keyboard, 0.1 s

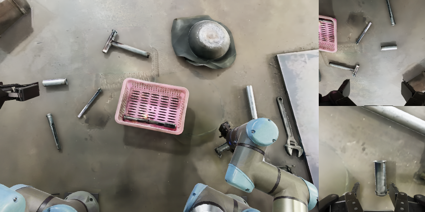R 268 894 75, -1 100 -1, 44 0 -90, 54. L -359 553 192, 0 87 49, -100 0 2, 88. Camera 973, 0 97 24, 100 0 0

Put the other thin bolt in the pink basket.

R> d3 f2 s3 q1 x1
